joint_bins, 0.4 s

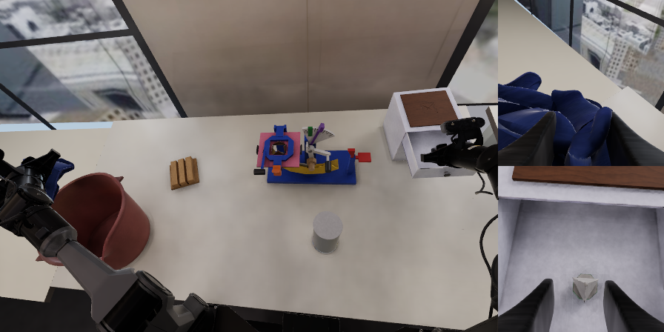R joints -10 103 -76 24 33 -36, 472 -350 167, 63 8 -77, 12 -99 0, 33. L joints 59 80 -90 -12 37 5, 250 646 436, 57 73 -37, 81 -58 9, 37. Camera -6 1 892, 50 22 -84, 12 -98 -18

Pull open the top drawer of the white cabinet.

128 127 129 126 127 130 87 130 130 143 126 131 137 0
